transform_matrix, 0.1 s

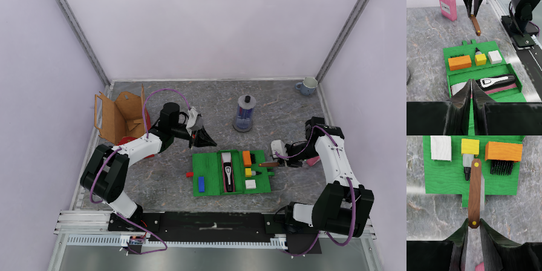R 204 -264 127, 4 61 -79, 99 7 10, 14. L 260 -10 185, -20 -97 -11, -98 19 5, 0. Camera -153 -5 970, 50 4 -87, 2 -100 -4
right matrix: -0.116 0.993 0.039 0.204 0.787 0.068 0.613 -0.264 0.606 0.102 -0.789 0.127; gripper: 0.014
left matrix: 0.027 -0.980 -0.198 0.260 -0.113 0.194 -0.975 -0.010 0.993 0.049 -0.106 0.185; gripper: 0.000

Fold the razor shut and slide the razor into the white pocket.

right matrix: -0.057 0.997 -0.055 0.157 0.792 0.079 0.606 -0.270 0.608 -0.009 -0.794 0.106; gripper: 0.000
left matrix: 0.003 -0.994 -0.111 0.279 -0.131 0.110 -0.985 -0.004 0.991 0.018 -0.130 0.177
